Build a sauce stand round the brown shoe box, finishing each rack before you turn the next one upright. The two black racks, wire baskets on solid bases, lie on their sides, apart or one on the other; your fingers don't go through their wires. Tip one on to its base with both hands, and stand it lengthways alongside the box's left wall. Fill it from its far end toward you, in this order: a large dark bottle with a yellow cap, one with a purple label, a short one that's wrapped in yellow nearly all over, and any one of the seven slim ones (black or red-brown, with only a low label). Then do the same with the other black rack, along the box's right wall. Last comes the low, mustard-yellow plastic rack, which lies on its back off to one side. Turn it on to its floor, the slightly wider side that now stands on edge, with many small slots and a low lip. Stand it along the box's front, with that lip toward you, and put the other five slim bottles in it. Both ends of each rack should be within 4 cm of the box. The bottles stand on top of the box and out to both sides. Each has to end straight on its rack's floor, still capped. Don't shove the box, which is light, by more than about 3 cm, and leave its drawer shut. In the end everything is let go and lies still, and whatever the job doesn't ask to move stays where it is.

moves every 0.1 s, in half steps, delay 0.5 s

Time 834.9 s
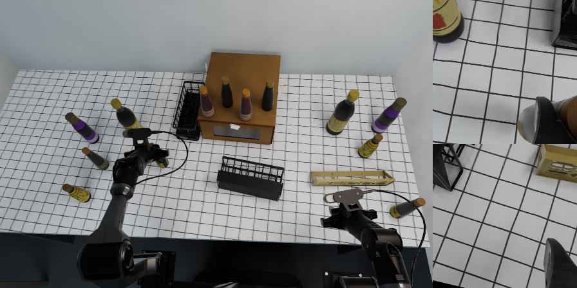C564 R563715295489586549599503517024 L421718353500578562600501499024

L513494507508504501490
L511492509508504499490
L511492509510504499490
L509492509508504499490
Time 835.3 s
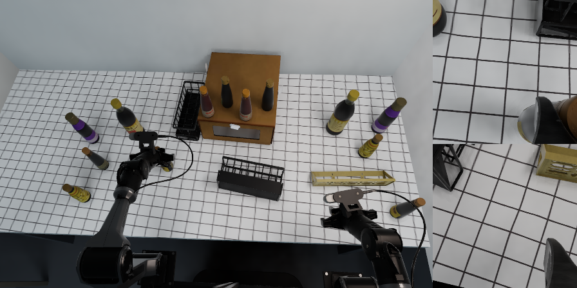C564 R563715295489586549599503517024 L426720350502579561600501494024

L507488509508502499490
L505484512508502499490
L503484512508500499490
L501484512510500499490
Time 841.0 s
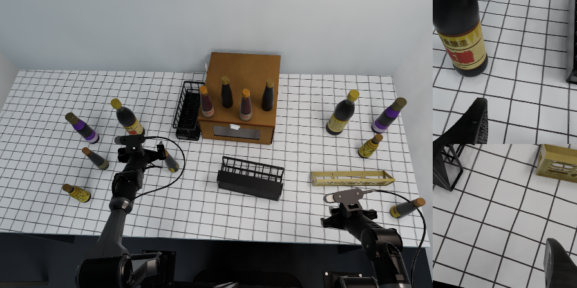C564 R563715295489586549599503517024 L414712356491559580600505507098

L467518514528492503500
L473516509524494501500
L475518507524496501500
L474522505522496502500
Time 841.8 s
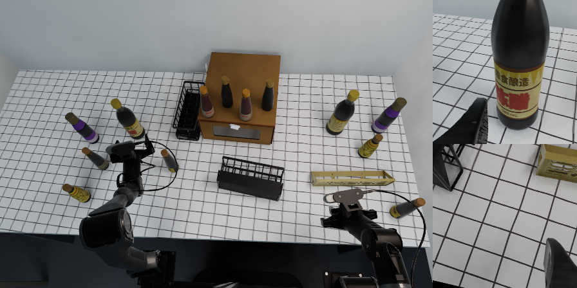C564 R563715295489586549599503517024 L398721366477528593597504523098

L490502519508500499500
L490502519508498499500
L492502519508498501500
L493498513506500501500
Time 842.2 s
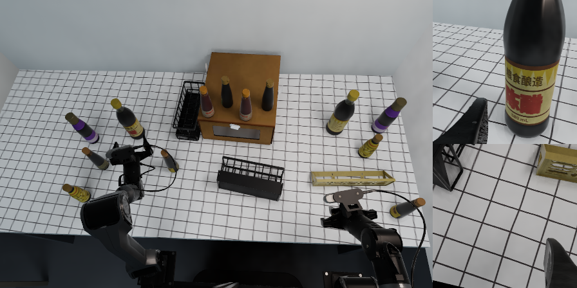C564 R563715295489586549599503517024 L395725367475520595597503525098

L495496509
L495494507
L497496506
L497496506
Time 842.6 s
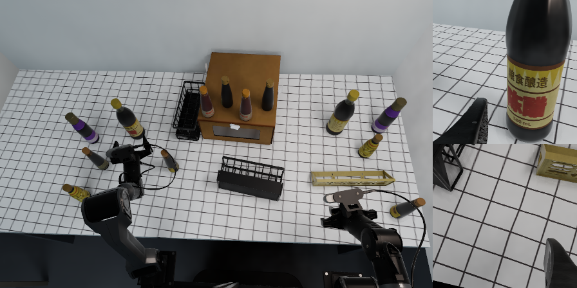C564 R563715295489586549599503517024 L394727369475519595597502525098

L496496504
L498496504
L498496502
hold
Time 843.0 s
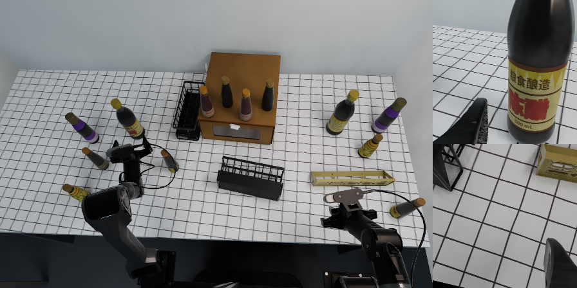C564 R563715295489586549599503517024 L393727370475518595597502525098

hold
hold
hold
L496502521
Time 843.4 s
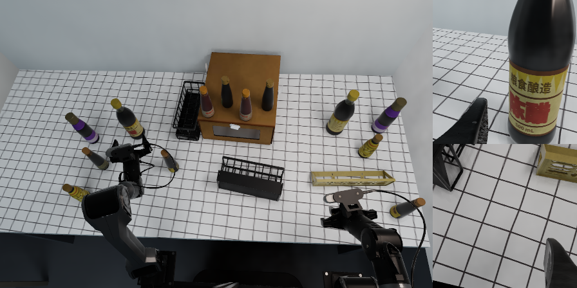C564 R563715295489586549599503517024 L393726371475516595597502525098

L490504541
L486508560
L485514566
L491514543
L492514539
L494514539
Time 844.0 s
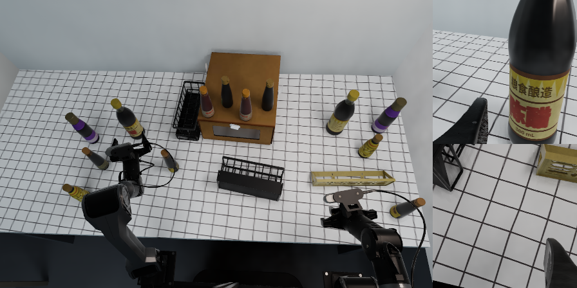C564 R563715295489586549599503517024 L392726372475515596597502525098

L492514541
L495512527
L496510523
L498510520
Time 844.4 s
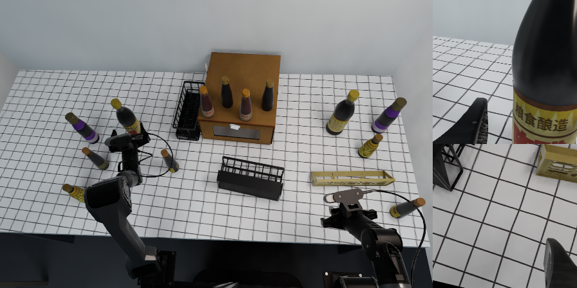C564 R563715295489586549599503517024 L390727382475514596597502525098

L498508520
L498508518
L498508518
L500508518
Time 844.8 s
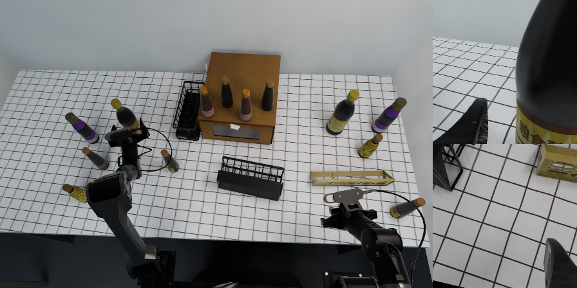C564 R563715295489586549599503517024 L388728388475515596597502525098

L500508516
L501508512
L503508506
L502506504
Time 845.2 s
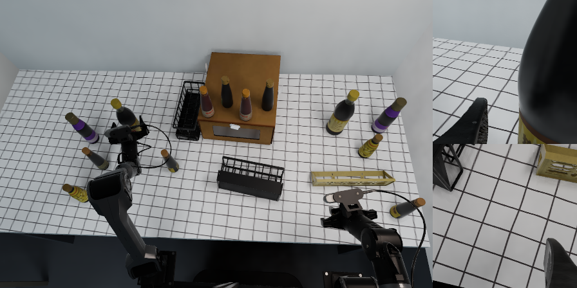C564 R563715295489586549599503517024 L387729391475515596597502525098

L504504502
L504504502
L504504500
L504504500
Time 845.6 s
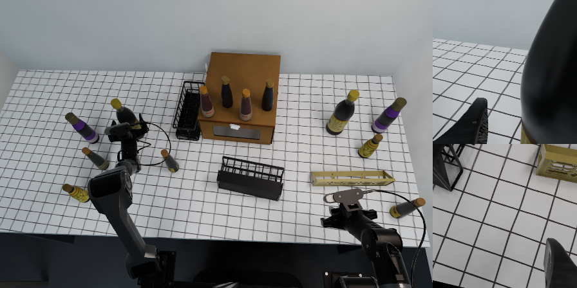C564 R563715295489586549599503517024 L387729393475515596597502525098

L504504500
hold
hold
hold
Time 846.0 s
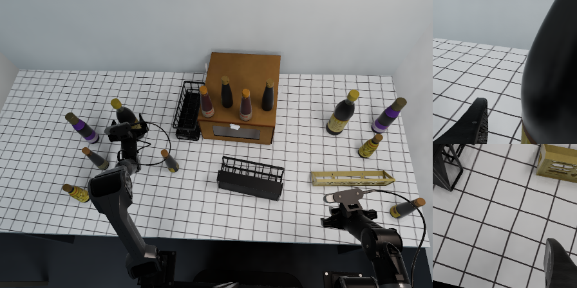C564 R563715295489586549599503517024 L386729394475515596597502525098

hold
hold
L500498500502498500460
L500500500502500500460
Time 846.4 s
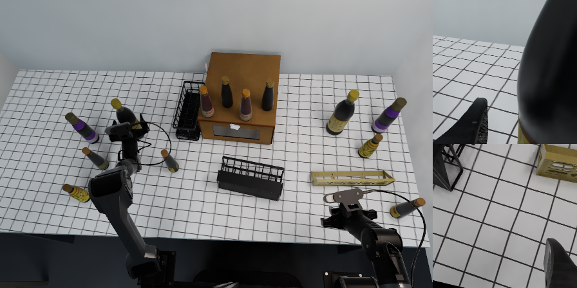C564 R563715295489586549599503517024 L387730394475516596597502525098

L500500500502500500460
L500498500502500500460
L500500500500500500460
L500498500502500500460
L500498500502500500460
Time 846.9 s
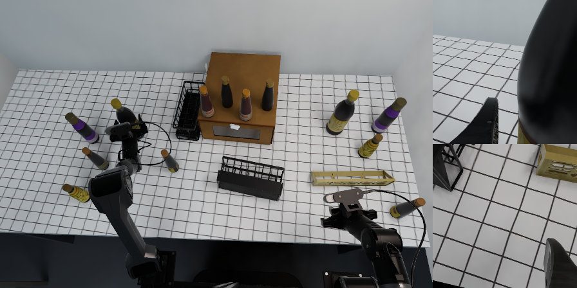C564 R563715295489586549599503517024 L387730394475516595597502525075

L500478500
L500456500
L500430498
L500404498
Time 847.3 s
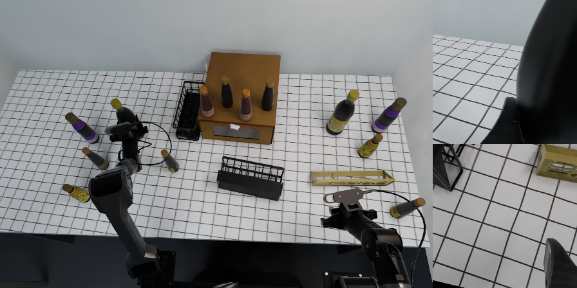C564 R563715295489586549599503517024 L387730394475516595597502525062

L500408502506500503490
L499412508515502504490
L499416512521502506490
L500418514523502508490
L500418514523502508490
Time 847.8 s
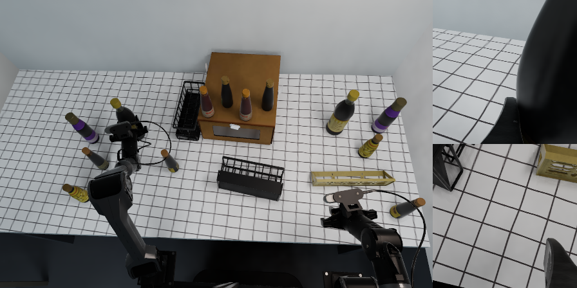C564 R563715295489586549599503517024 L387730393475522594597501525062

L498418514523502508490
L498426514521502508490
L497444510517500506490
L496470504510500503490
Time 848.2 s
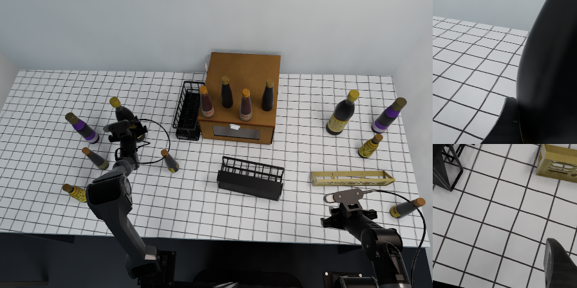C564 R563715295489586549599503517024 L388729391475528593597501526062

L498494500
L498506498
L498508498
L498508498
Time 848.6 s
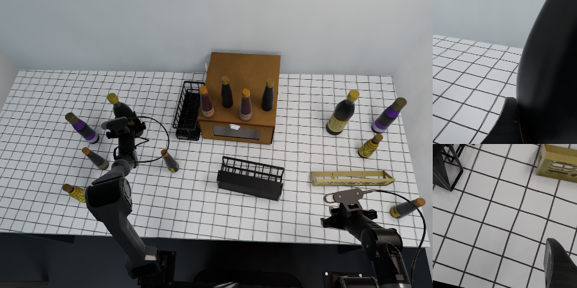C564 R563715295489586549599503517024 L388721393475520595597501525062

L500508498
L500506500
L502506500
L522498514498510500490
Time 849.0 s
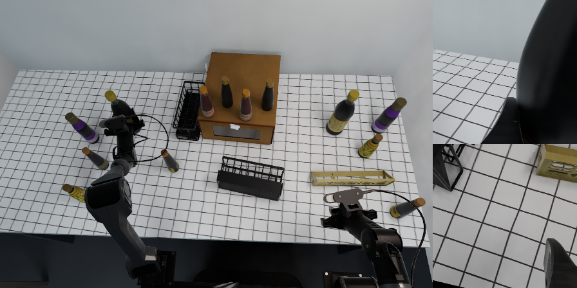C564 R563715295489586549599503517024 L387718394475516596597501525062

L541490528498518500490
L563482542498526498490
L572474549498530498490
L582470552498534500490
L582472552498534500490
L580472550498532500490
L578472548498530500490
L576472548500530500490
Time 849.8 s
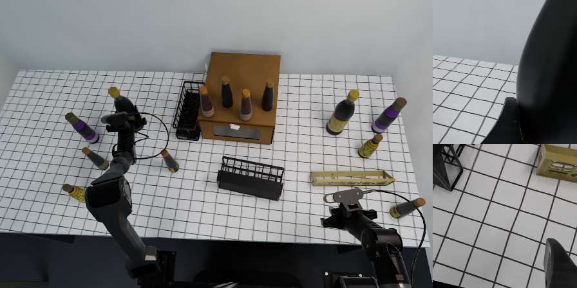C564 R563715295489586549599503517024 L392716397483517597599502517062

L576470548500528498490
L576468548500528498490
L575466546500526498490
L575466544500524498490
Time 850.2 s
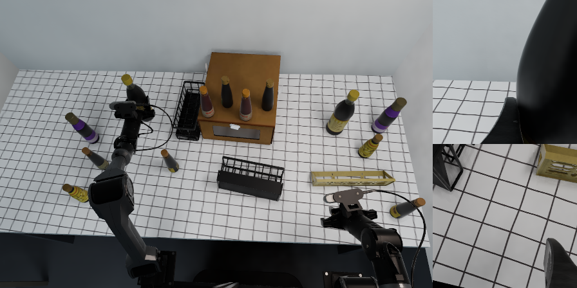C564 R563715295489586549599503517024 L404712406502517598600503498062

L573466542500524496490
L573466540498522496490
L573466538498520496490
L576464534498520496490
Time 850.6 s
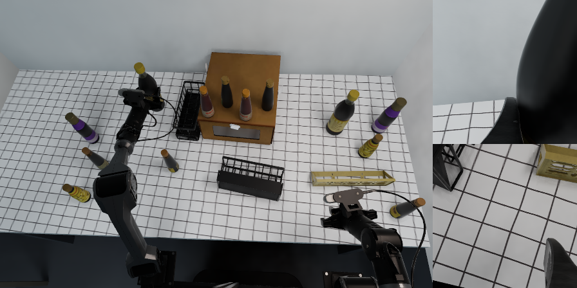C564 R563715295489586549599503517024 L416707414519517597598504480062

L576464530500518496490
L552472521500510496490
L542474518500506496490
L534476516500502496490
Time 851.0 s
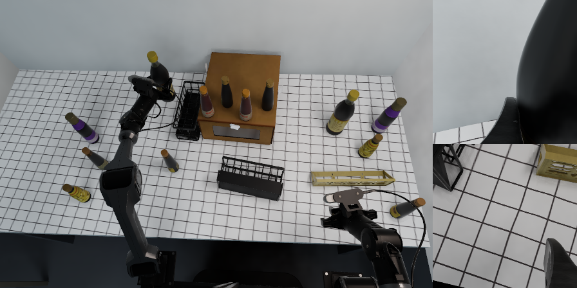C564 R563715295489586549599503517024 L428703420534516593594504465062

L528476519499500494490
L522476518500498496490
L510478515499494494490
L503484514502492496490
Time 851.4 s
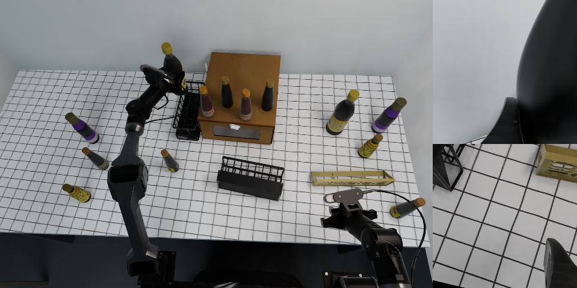C564 R563715295489586549599503517024 L441699424547517587588504452062

L501488514501492494490
L502490516504490496490
L502490516504490496490
L504490516504490496490
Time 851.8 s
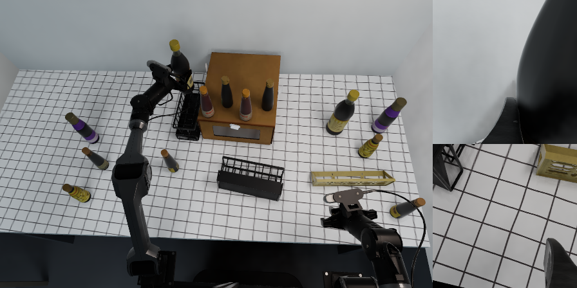C564 R563715295489586549599503517024 L447698425552518583584503446062

L502488518503490494490
L498484516503490494490
L492480515503488494490
L490476515503488494490
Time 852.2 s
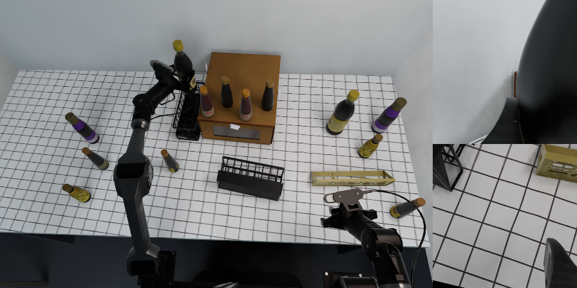C564 R563715295489586549599503517024 L450700425554519582583503444062

L488474515506488495490
L487474513505488493490
L487478513504488496490
L487480511504488496490
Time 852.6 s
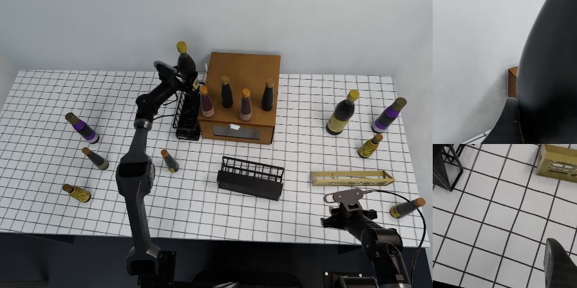C564 R563715295489586549599503517024 L452702425556519581582502443062

L489484509502490498490
L491488507502492498490
L494490503
L498490500
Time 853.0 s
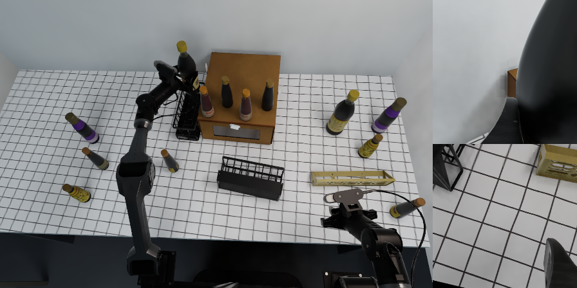C564 R563715295489586549599503517024 L453701426556518581582502443062

L502492498
L502496498
hold
hold
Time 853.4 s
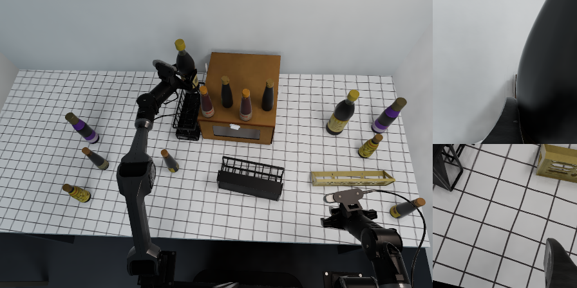C564 R563715295489586549599503517024 L451700427552517584585502447062

L500504500
hold
L498522500
L498538500
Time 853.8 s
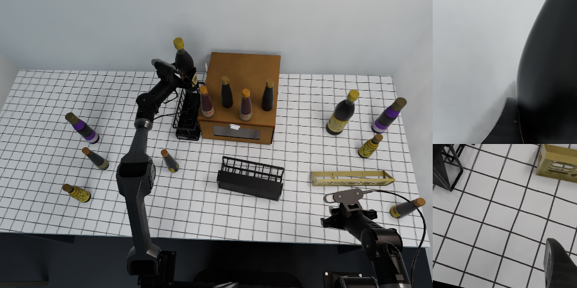C564 R563715295489586549599503517024 L451699427551517584585502448062

L498556502
L496568502
L498556502
L498556502
L500550504
L502546504
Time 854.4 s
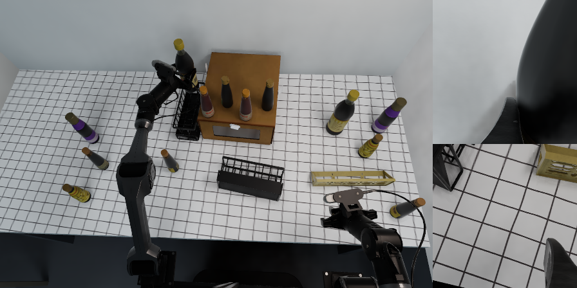C564 R563715295489586549599503517024 L451700427551516584585502448062

L504536500
L504534500
L506532499
L506532499500506498490
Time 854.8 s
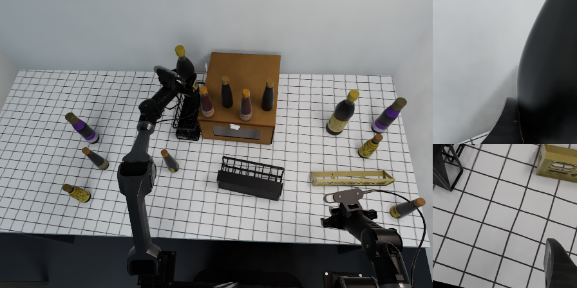C564 R563715295489586549599503517024 L450708428550516585586502449062

L506532499500506498490
L508530497500506498490
L510528497500506498490
L510522495500508498490
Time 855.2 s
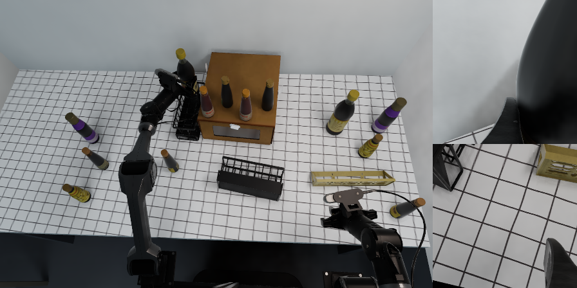C564 R563715295489586549599503517024 L449712429549517585586502450062

L512516495500508498490
L512514495500508498490
L510510495500508498490
L509506493500508498490
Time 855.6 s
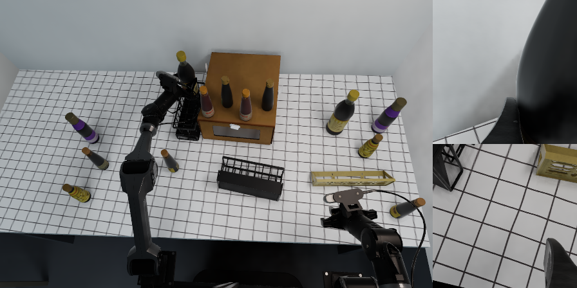C564 R563715295489586549599503517024 L449716429549517586587502450062

L509504493500508498490
L508504495
L504504498
hold
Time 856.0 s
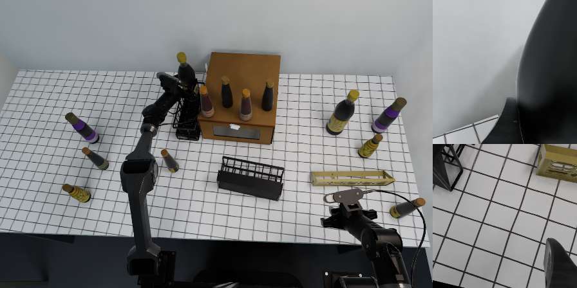C564 R563715295489586549599503517024 L449717429549517586587502450062

L498504500
L498504500
L498504500
L498504500
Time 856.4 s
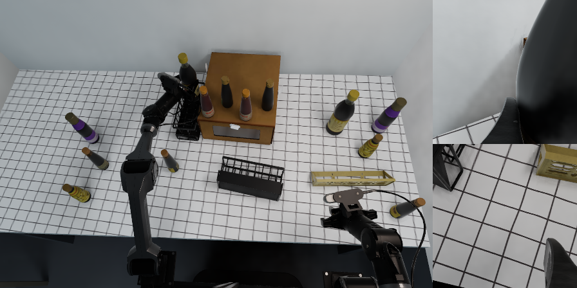C564 R563715295489586549599503517024 L451718429552517584585502447062

L498504500500498500525
L498502500500498500525
L498504500500498500520
L496528500494498503500
L494550503490498505500
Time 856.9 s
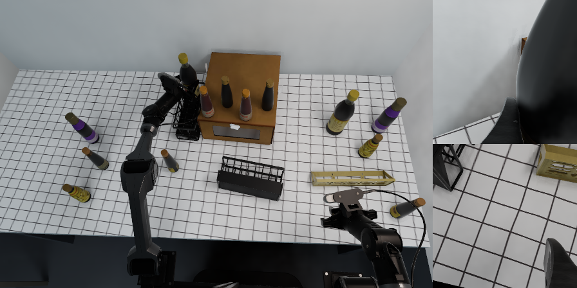C564 R563715295489586549599503517024 L451717428552516584585501447062

L494550503490498505500
L494546501490498505500
L482528480494498503500
L471510459
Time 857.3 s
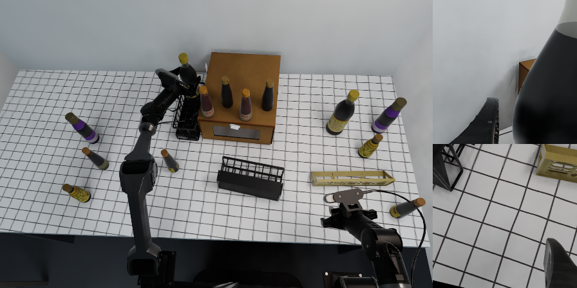C564 R563715295489586549599503517024 L451710428553511584584502446085

L460490442
L457468434
L451460439500492498500
L444462446492484497500
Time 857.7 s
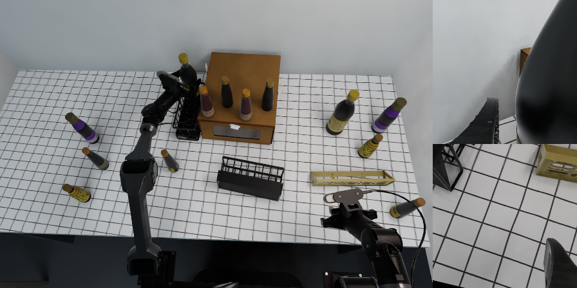C564 R563715295489586549599503517024 L451716428553515584585501447085

L437468458485472496500
L432476467479464494500
L429484473477458492500
L427486478477456492500
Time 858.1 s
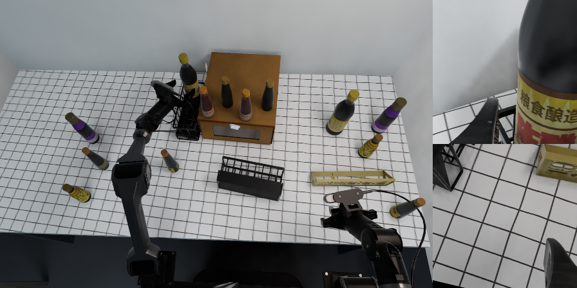C564 R563715295489586549599503517024 L443718419551519584586501448085

L427486478479454492500
L427488476479454492500
L427488474481452494500
L429488471483452494500
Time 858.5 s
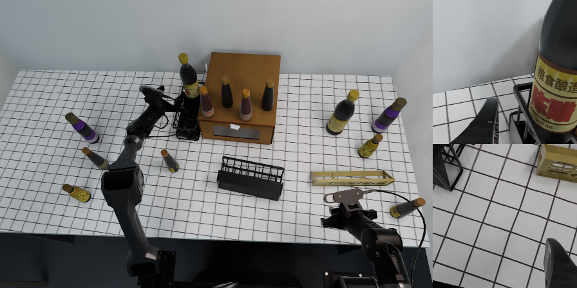C564 R563715295489586549599503517024 L434715412538526589592497461085

L428490469484454498500
L428490469485452496500
L432490469488452497500
L434492469488452499500
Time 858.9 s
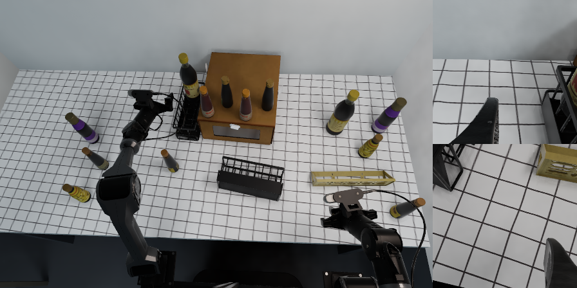C564 R563715295489586549599503517024 L422714408516537591599492486085

L432492469490452499500
L433492471492452501500
L431488475494452503500
L431484477494452503500
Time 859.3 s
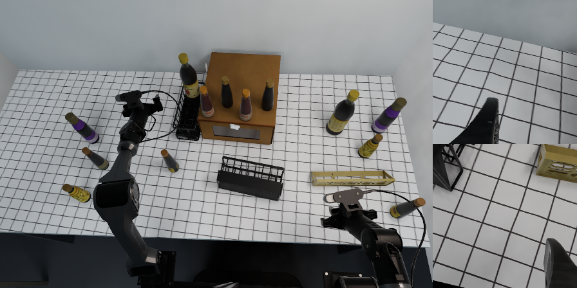C564 R563715295489586549599503517024 L408714404491546588599491514085

L431488479494452505500
L433498477494452503500
L433504477496450502500
L433504477496450502500
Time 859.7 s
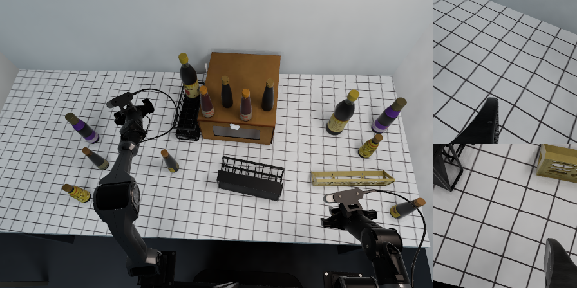C564 R563715295489586549599503517024 L397715398468553579591494541085

L435504477498450504500
L435504475500450504500
L433506473502450504500
L433504473502450504500
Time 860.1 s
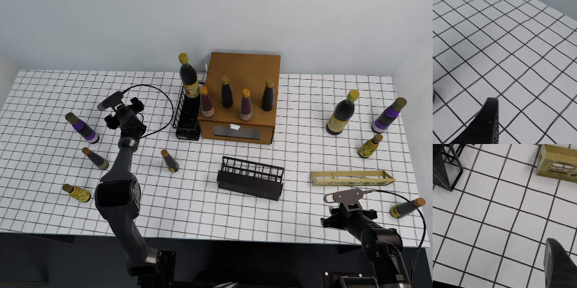C564 R563715295489586549599503517024 L385714395447554565577498563085

L431504473503452506500
L437504475503458506500
L447504478504464504500
L458504486504474504500
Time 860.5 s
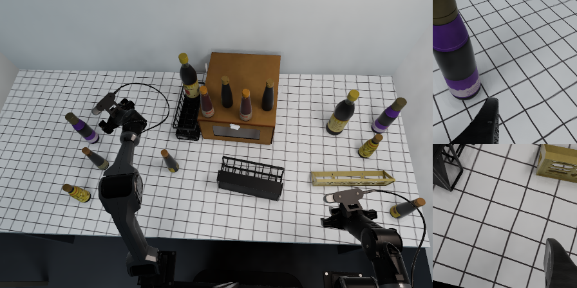C564 R563715295489586549599503517024 L375716391431555547557502582085

L465502492504482504500
L472502497504488504500
L478500498504492504500
L480498500504494504500
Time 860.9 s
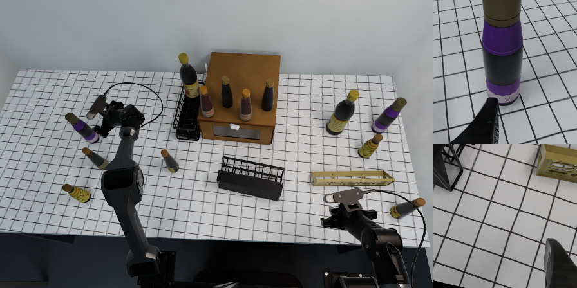C564 R563715295489586549599503517024 L364719387420553529536503593085

L480496500502494504500
L478496502502494504500
L480494502502494504500
L486492501502496504500
